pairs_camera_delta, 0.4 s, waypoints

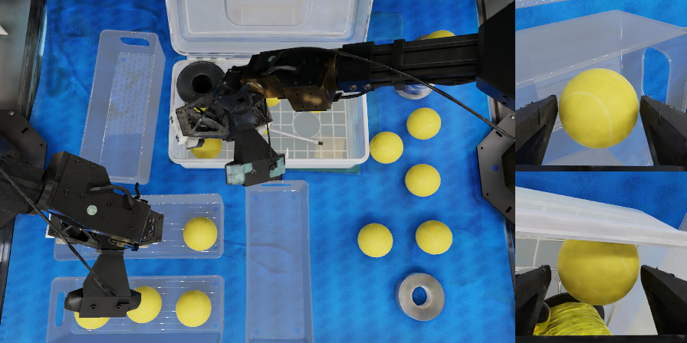R -85 -56 664, -43 31 85, -84 19 -50, 62. L -254 87 627, -52 16 84, -85 -15 -50, 53. Camera 678, 0 -20 -98

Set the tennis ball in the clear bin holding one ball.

R: position x=-1 y=+7 z=+1 rotation rx=+0.0 ry=-0.3 rz=-0.6 grip=+1 | L: position x=-3 y=+0 z=+5 rotation rx=+0.4 ry=-1.2 rz=+0.5 grip=-6
